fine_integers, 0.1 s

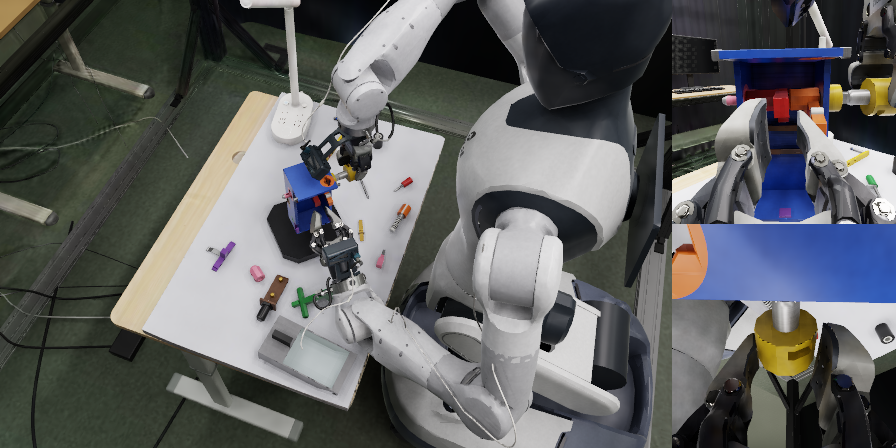R 349 -13 230, 0 1 -100, 71 -71 0, 40. L 381 109 220, 61 -62 50, -72 -70 1, 19. Camera 110 743 1244, 19 -51 -84, -94 -35 0
34900,-1285,23001,-28964,-12011,-63,4015,38085,10905,21965,12045,-4989,20775,1877

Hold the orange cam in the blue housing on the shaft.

34885,-1294,22992,-28948,-12013,-83,3558,37973,11181,21706,12101,-5029,20795,1770
